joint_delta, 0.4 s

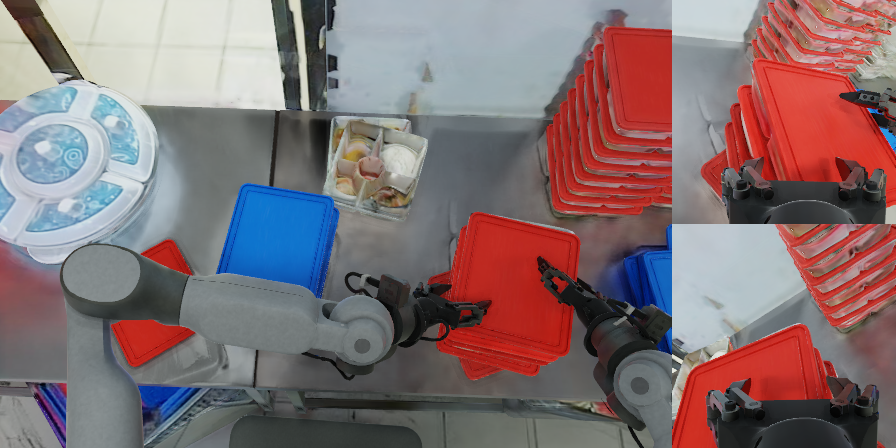R joints 7 -15 -48 119 132 -19 22, 499 -406 269, 77 16 -62, -20 -86 -47, 87. L joints -32 -76 72 -107 -139 -4 -43, 439 -246 269, 45 -66 -59, -45 -75 49, 83. Camera 117 -35 1261, 41 3 -91, 7 -100 0

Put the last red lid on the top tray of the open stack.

R529487549494548438538501 L465511465487457526476502
